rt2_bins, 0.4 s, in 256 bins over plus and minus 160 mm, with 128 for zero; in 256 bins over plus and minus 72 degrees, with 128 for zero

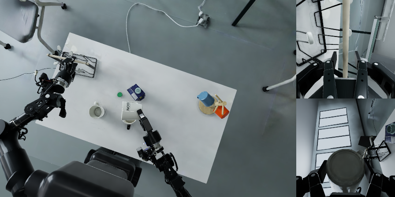R 383 -66 307, 70 72 1, -9 10 -99, 75. L 523 351 170, 82 10 -57, 57 7 82, 43. Camera 397 -110 1208, 6 2 -100, 32 -95 0

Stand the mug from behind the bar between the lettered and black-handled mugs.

0 128 128 128 128 128 128 81 87 112 171 148 118 108 127
